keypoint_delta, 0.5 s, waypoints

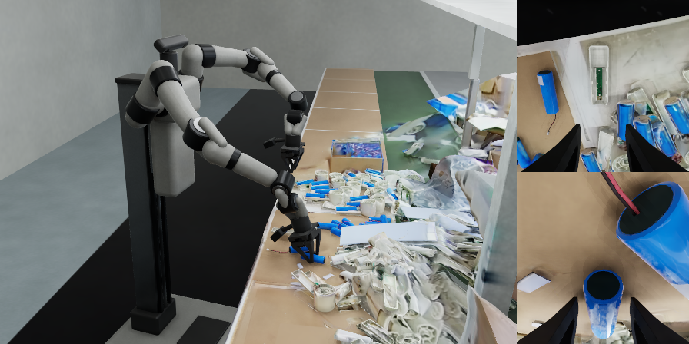R 165 808 1463, 33 93 -17, 45 1 89, 41. L 127 682 1911, 0 100 0, 34 0 94, 36. Camera 823, 0 34 94, 100 0 0

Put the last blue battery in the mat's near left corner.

R501498500513499525485499470 L500500500502500504498500496
